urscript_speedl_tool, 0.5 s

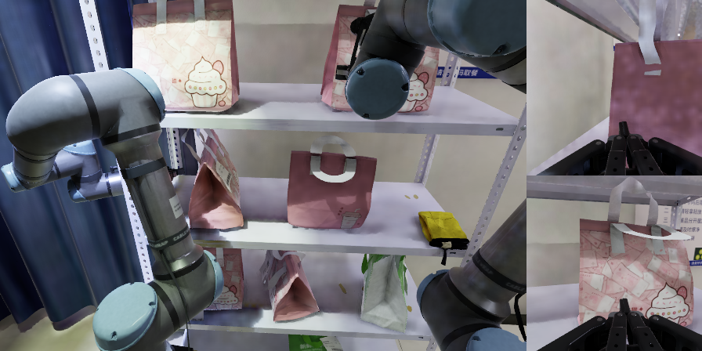R 224 107 688, 27 7 96, 96 0 -27, 0. L -278 470 923, 91 0 41, 41 0 -91, 0. Camera 966, 0 47 89, 100 0 0

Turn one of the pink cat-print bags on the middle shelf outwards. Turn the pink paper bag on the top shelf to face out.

speedl(in_tool([0.004, -0.025, -0.008, 0.02, 0.04, 0.00]), a=5) # right
rq_move(255) # right
speedl(in_tool([0.000, 0.000, 0.000, 0.00, 0.00, 0.00]), a=5) # left
rq_move(255) # left
